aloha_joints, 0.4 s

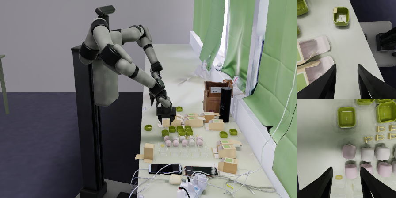R joints -62 44 -88 -93 10 12 -45, 425 -107 118, -9 30 -95, 96 29 1, 40. L joints -12 91 -54 -133 5 3 -36, 277 154 111, -4 -58 -81, -100 6 1, 30. Torso joints 689. Base. Camera 845 -1667 844, -30 89 -34, 95 32 0
[-0.216, 1.583, -0.941, -2.329, 0.090, 0.061, -0.623, 0.34, -1.086, 0.775, -1.535, -1.627, 0.173, 0.213, -0.793, 0.44, 0.689, 0.000, 0.000, 0.000]

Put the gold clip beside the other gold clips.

[-0.224, 1.474, -0.973, -2.404, -0.031, 0.329, -0.630, 0.34, -1.158, 0.973, -1.561, -1.769, 0.274, 0.204, -0.773, 0.43, 0.689, 0.000, 0.000, 0.000]
